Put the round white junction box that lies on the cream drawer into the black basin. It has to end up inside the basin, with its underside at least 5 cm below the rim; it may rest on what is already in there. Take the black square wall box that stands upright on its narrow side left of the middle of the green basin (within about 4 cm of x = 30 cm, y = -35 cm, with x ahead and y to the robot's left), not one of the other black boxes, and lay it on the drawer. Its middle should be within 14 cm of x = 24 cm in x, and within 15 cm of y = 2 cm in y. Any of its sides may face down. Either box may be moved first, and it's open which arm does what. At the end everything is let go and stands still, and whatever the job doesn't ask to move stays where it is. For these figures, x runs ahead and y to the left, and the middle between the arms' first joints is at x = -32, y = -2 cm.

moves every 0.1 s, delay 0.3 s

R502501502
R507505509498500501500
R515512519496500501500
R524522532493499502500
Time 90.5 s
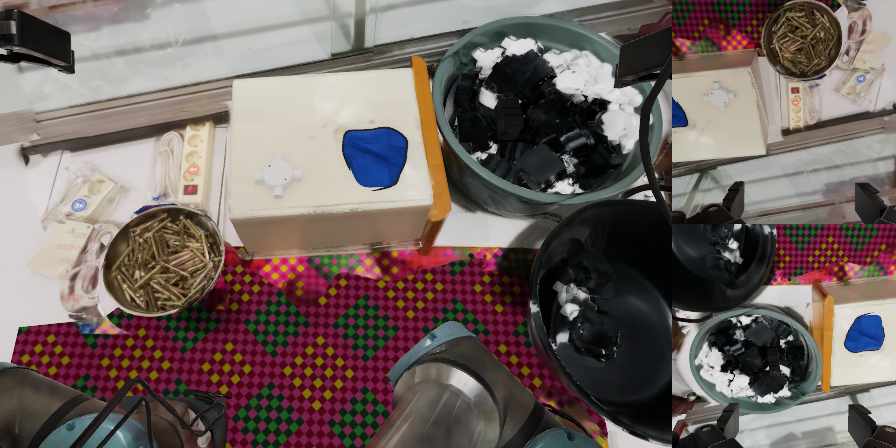C568 R576590321500588547400499503087 L422591327500589546400499502087

R531533547491499502500
R536547561488498503500
R538563573486498503500
R537580583484498503500
R532597590482498502500
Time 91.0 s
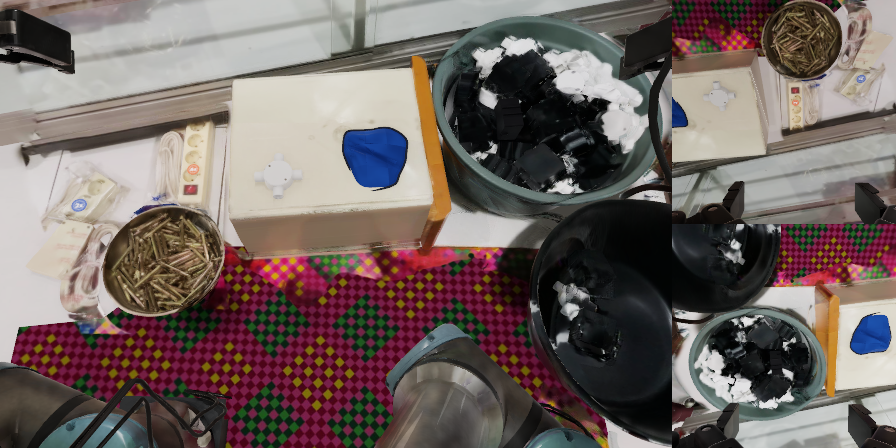C568 R581595328499591542400497503087 L422591327500589546400499502087

R523580571486498501500
R516592573486498500500
R508603573485497499500
R504584557489498499500
R498598559487497498500
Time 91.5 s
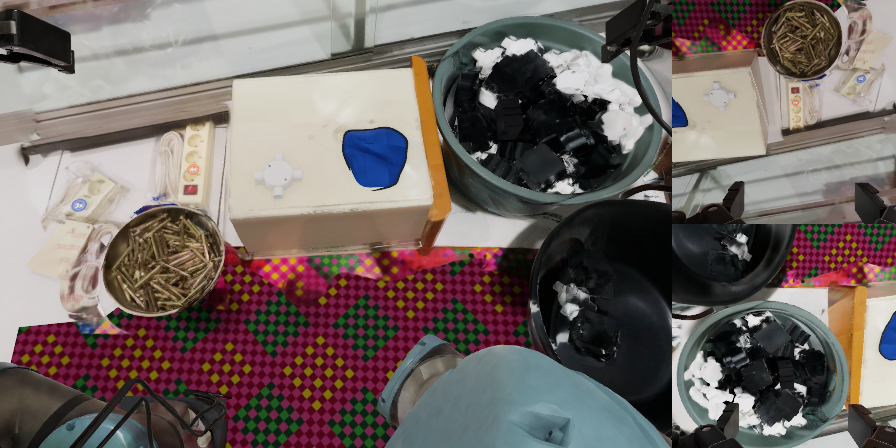C568 R592617351495596527400495502087 L422591327500589546400499502087

R492608557487497497500
R487620556486497497500
R488597543489497497500
R484596537490498497500
R483589530491498497500
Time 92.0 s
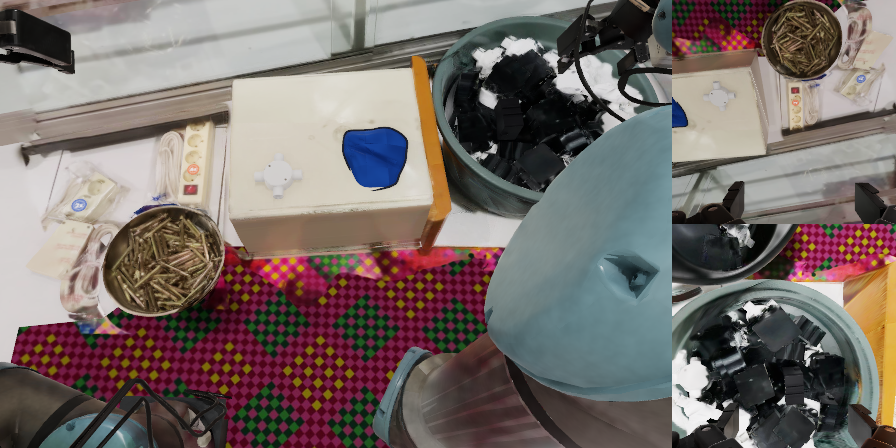C568 R593646369496599514400496500087 L422591327500589546400499502087

R483581525492498497500
R485566519494498498500
R489545512496499498500
R493527507
R496514504
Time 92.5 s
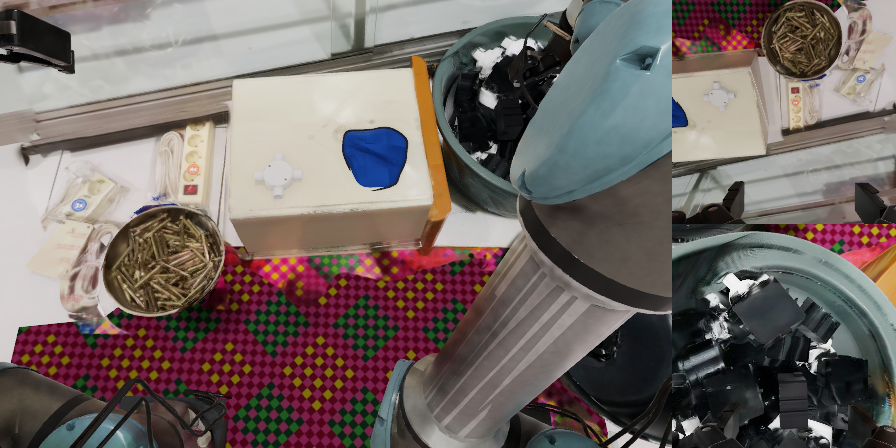C568 R589675381499600503400499498087 L422591327500589546400499502087

R498507503
R499503502
R499502501
R500500501
hold
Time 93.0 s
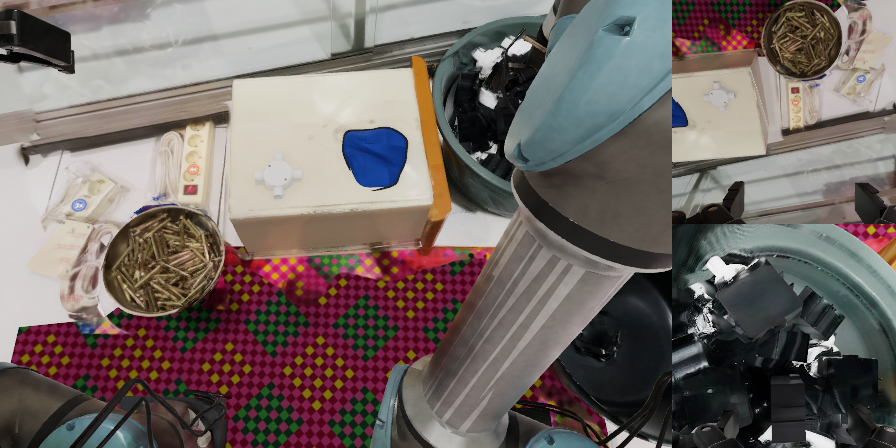C568 R587683383500600500400500497087 L422591327500589546400499502087

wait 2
R500505501500499500461
R501511501500499500461
R501517502500498500461
R501521502
R501524501500498500477
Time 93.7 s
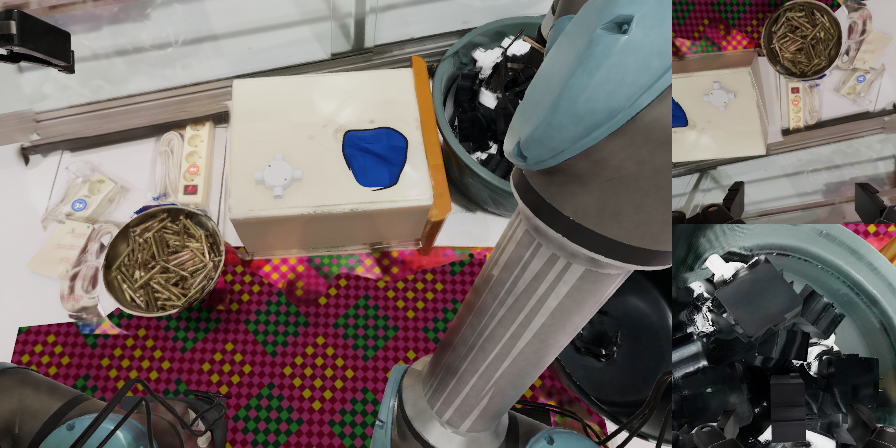C568 R587684383500600500400500497087 L422591327500589546400499502087

R501525501500498501493
R501523501
R501522501
R501520500
R501518499
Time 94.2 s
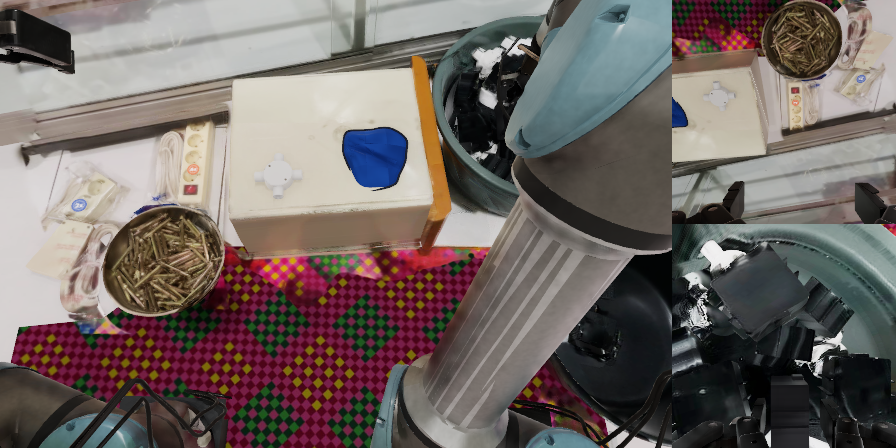C568 R587690384500600500400500495048 L422591327500589546400499502087

R500517499
R500516499
R500514499
R500513499
R500512499
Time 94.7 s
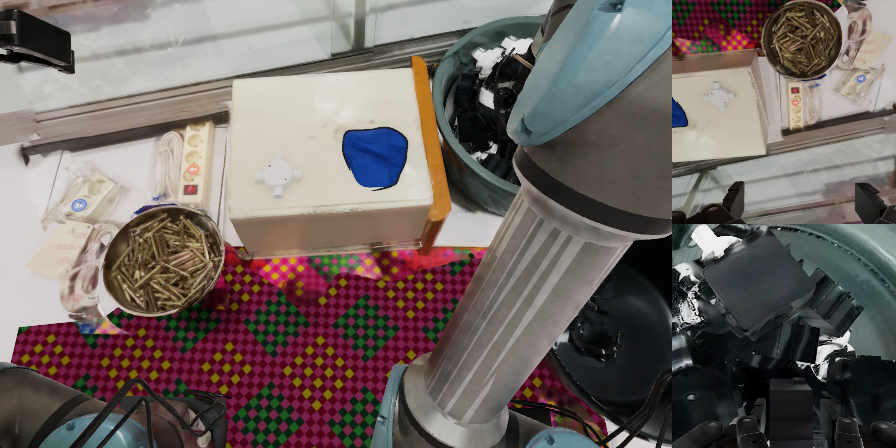C568 R587695385500600500400500494048 L422591327500589546400499502087

R500511499
R500510498
R500509498
R500508498
R500507499
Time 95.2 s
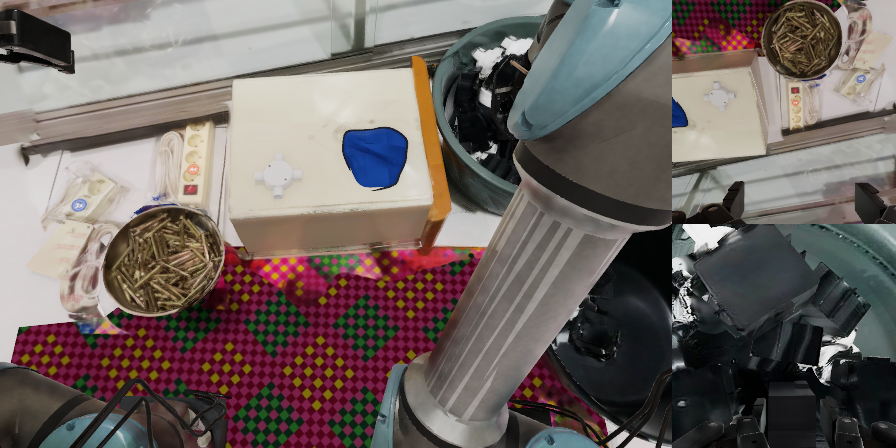C568 R587699385500600500400500494048 L422591327500589546400499502087

R500506499
R500506499
R500505499
R500505499
R500505499
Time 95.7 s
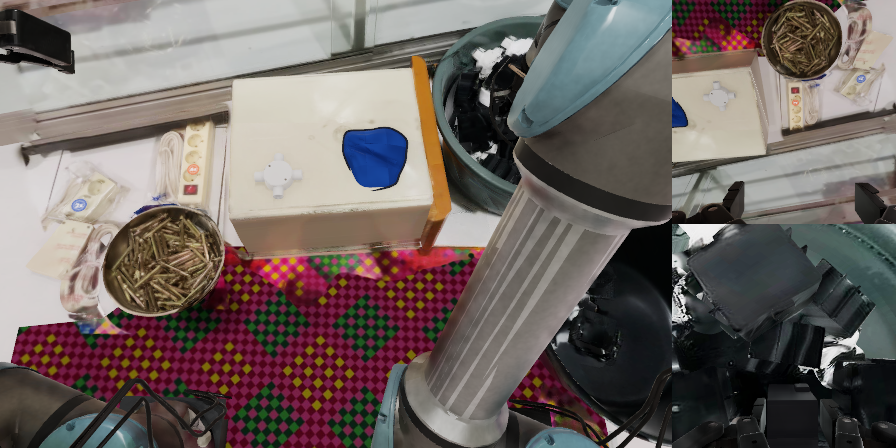C568 R587701385500600500400500494048 L422591327500589546400499502087

R500505499
R500505498
R500505498
R500505498
R500505499
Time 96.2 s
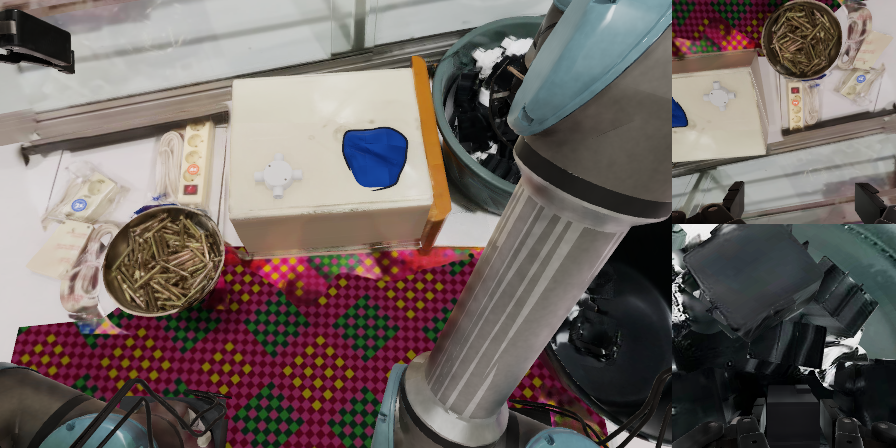C568 R587702385500600500400500494048 L422591327500589546400499502087

R500505499
R500504499
R500503499
R500502499
R500502499
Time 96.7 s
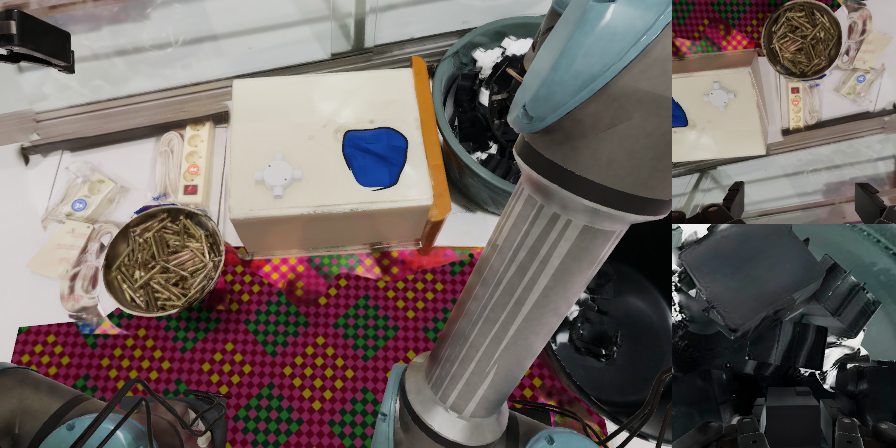C568 R587704385500600500400500494048 L422591327500589546400499502087

hold
R500501499500500500460
R500500499500500500460
R500499499500500500460
hold
R500499500500500500460
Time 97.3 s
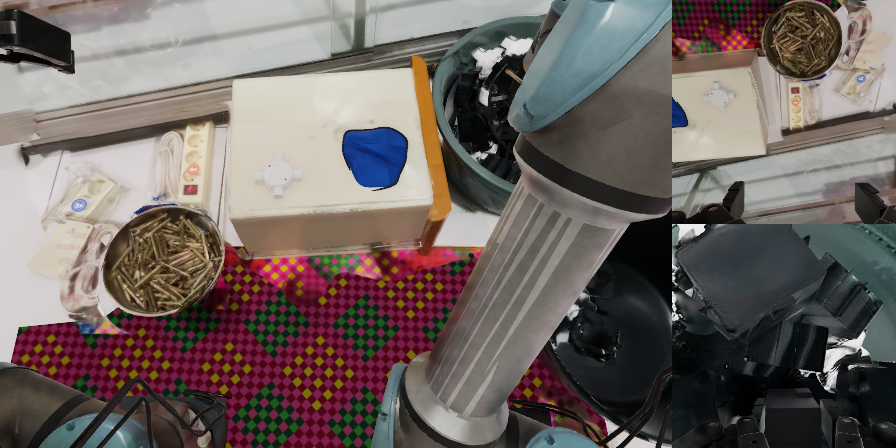C568 R587705384500600500400500494048 L422591327500589546400499502087

R500499500500500500460
R500493499500500500460
R500487498
R500481497
R501476497
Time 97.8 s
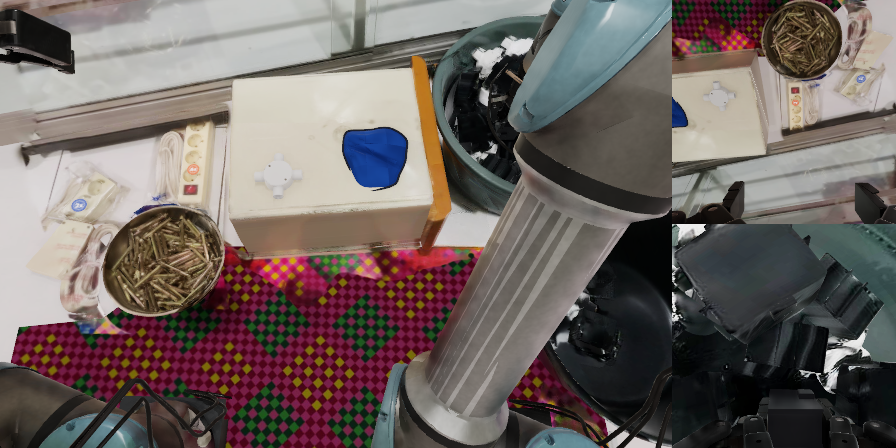C568 R587705384500600500400500494040 L422591327500589546400499502087

R501480497
R501479498
R500479499
R500477499
R500474500
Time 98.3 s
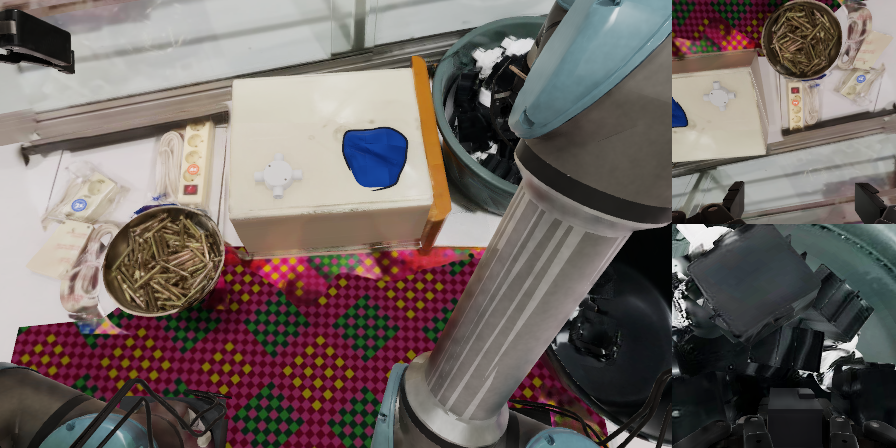C568 R587700383499600500400500494040 L422591327500589546400499502087

R501473500
R501472501
R501472500
R501471501
R501477501
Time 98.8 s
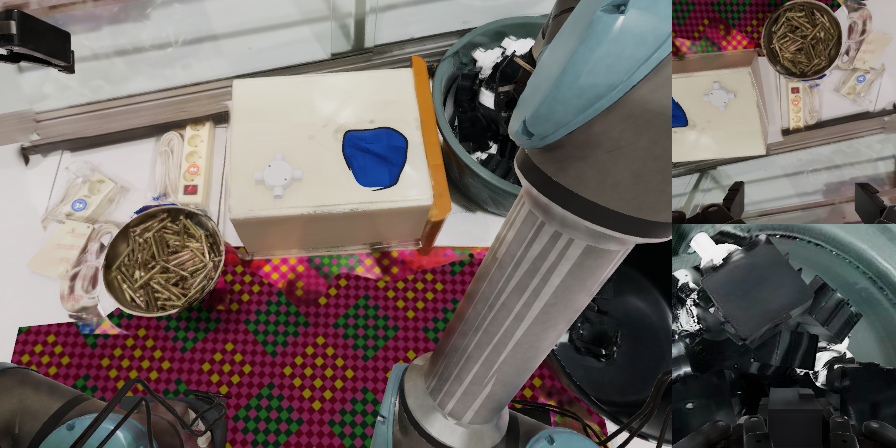C568 R587694383499600500400499494040 L422591327500589546400499502087

R500477501
R499477501
R498475501
R498474501
R498474501
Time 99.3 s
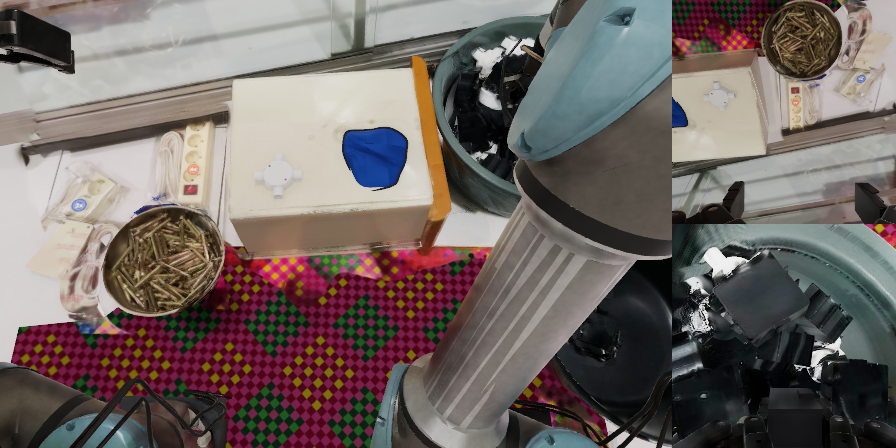C568 R587688383499600500400499494040 L422591327500589546400499502087

R495474501
R493474501
R492474501
R491474501
R490474501
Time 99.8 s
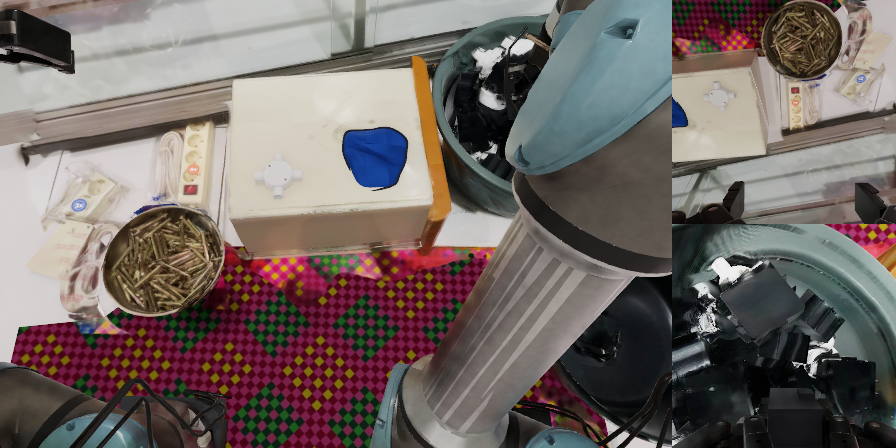C568 R587681382499600500400499495040 L422591327500589546400499502087

R490474502
R491477502
R493482502
R495487501
R497491501
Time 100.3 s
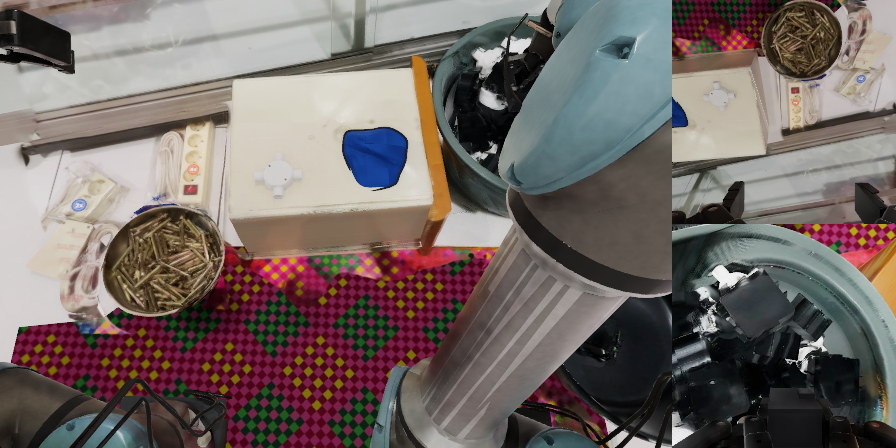C568 R584674382499600500400499495040 L422591327500589546400499502087

R498494501
R499495501
R499496501
R499496501
R499497501
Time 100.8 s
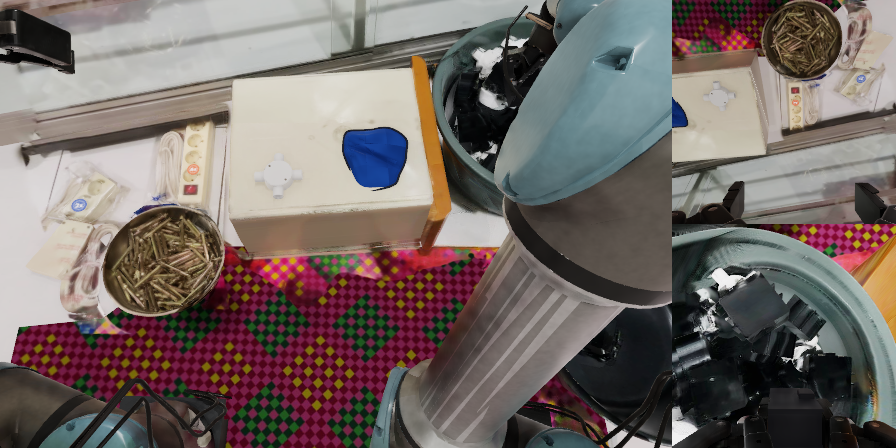C568 R583672382499600500400499495040 L422591327500589546400499502087

hold
hold
hold
hold
hold
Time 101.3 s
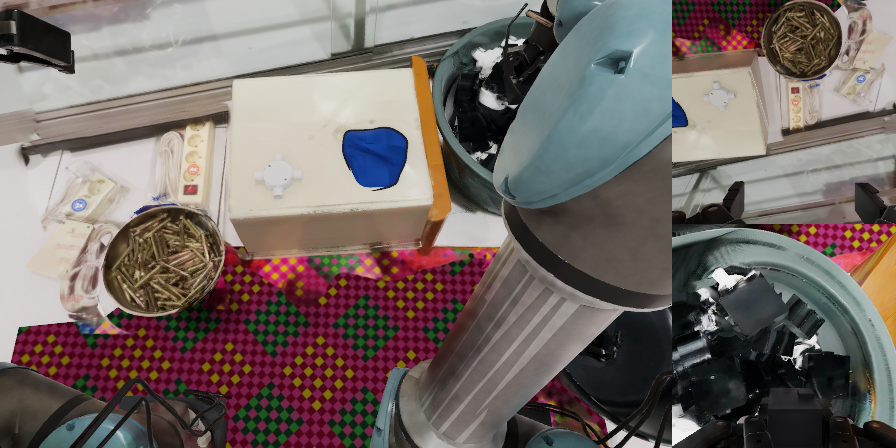C568 R582670383500600500400500494040 L422591327500589546400499502087

R486502503
R450504508
R400506513
R351510512
R370509508
R351510499
R391507496
R385508490
R403507488
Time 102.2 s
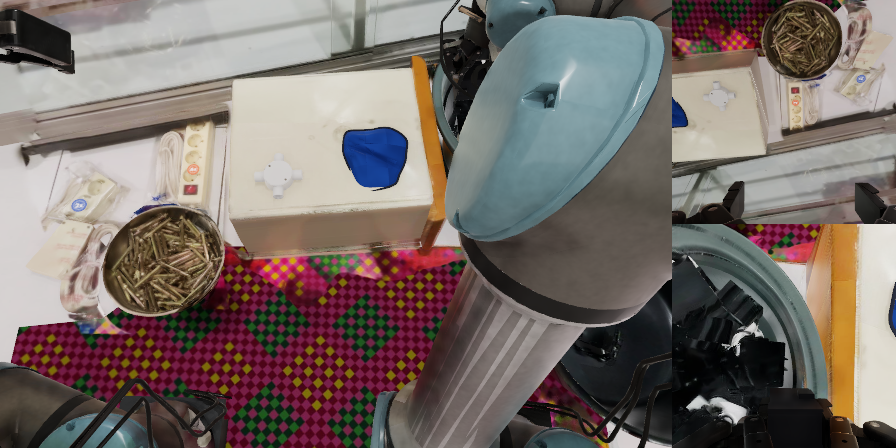C568 R554672386500600500400500494040 L422591327500589546400499502087

R428506490
R453504492
R474503495
R488502497
R494502499
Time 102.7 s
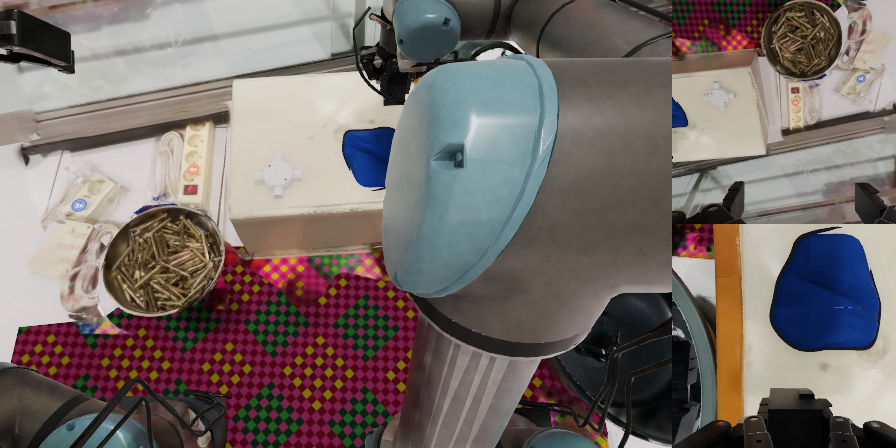C568 R522673384500600500400500494040 L422591327500589546400499502087

R498502500
hold
hold
hold
R500503500
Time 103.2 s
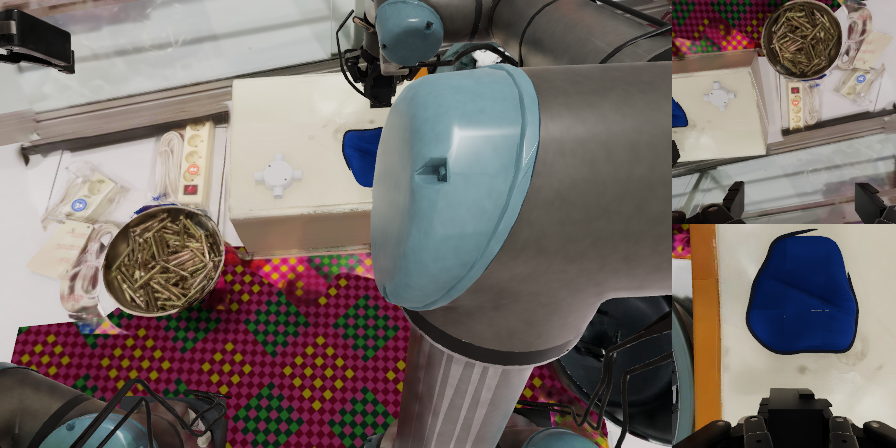C568 R518674383500600500400500494040 L422591327500589546400499502087

R500504500
R500505500
R500506499
R500506499
R500506498
R500506498
R500506498
R500505499
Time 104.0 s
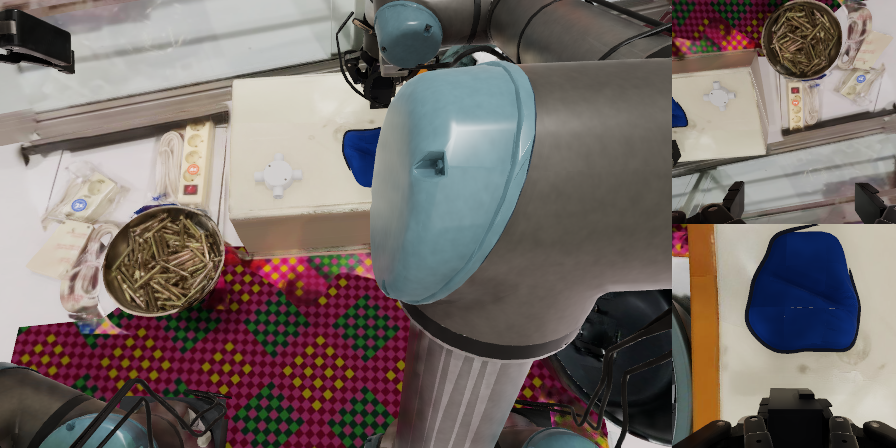C568 R518675384500600501400500494040 L422591327500589546400499502087

R500505499
R500505499
R500505499
R500505498
R500505498
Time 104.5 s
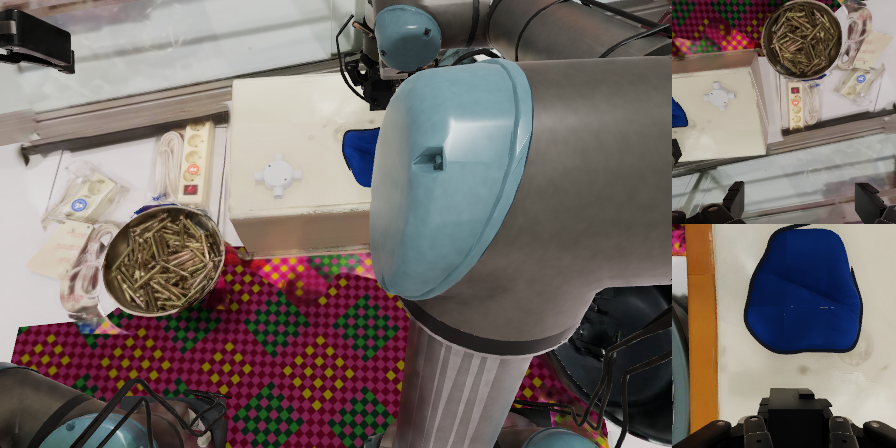C568 R518676384500600501400500494040 L422591327500589546400499502087

R500505498
R500505498
R500504499
R500503499
R500502499
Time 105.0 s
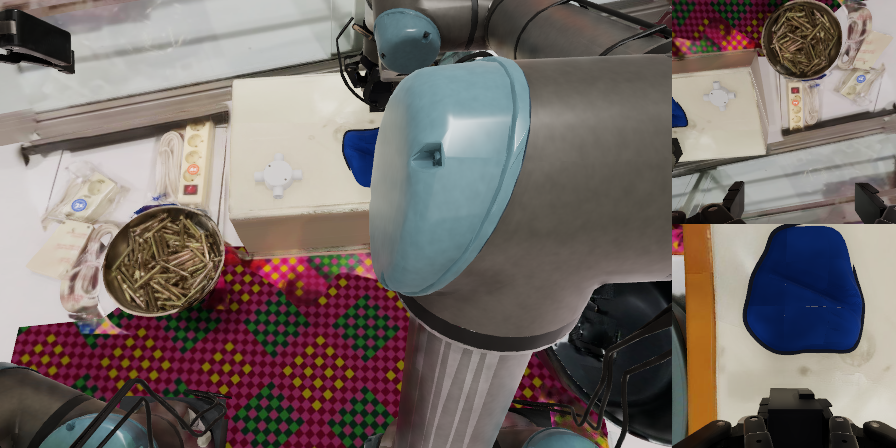C568 R518678384500600501400500494040 L422591327500589546400499502087

R500502498
hold
hold
R500501499500500500536
R500500499500500500536
R500500499500500500536
